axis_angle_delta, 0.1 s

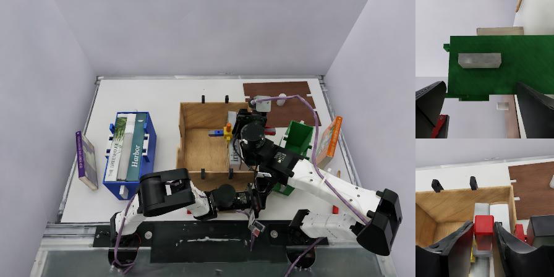R 310 -106 287, 99 3 -16, 1 -99 -13, 20. L 137 -211 114, 10 -100 -1, 0 1 -100, 86. Camera -162 15 944, 51 -1 -86, -1 -100 0

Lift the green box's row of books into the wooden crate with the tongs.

right position: 0.0 -0.2 -0.4; rotation: 0.68 -0.73 0.00 1.2; gripper: 0.0
left position: 0.0 0.0 0.0
